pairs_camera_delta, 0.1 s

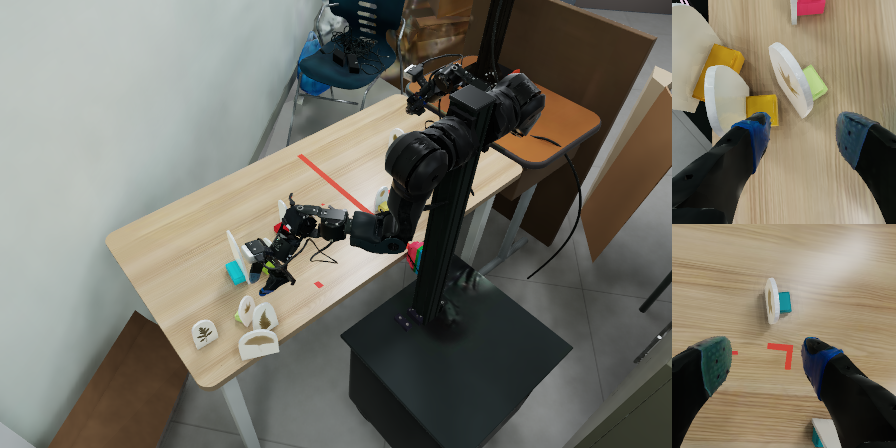R 238 -357 1468, -35 18 92, 69 -61 38, 42. L -187 151 1147, -54 81 25, -57 -56 59, 42. Camera 1048, 0 -68 -74

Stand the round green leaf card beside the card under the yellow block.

R: position x=+2 y=+26 z=+61 rotation rx=-3.7 ry=-5.8 rz=+0.7 grip=-8 | L: position x=+0 y=+0 z=+0 rotation rx=+0.0 ry=+0.1 rz=+0.0 grip=-1
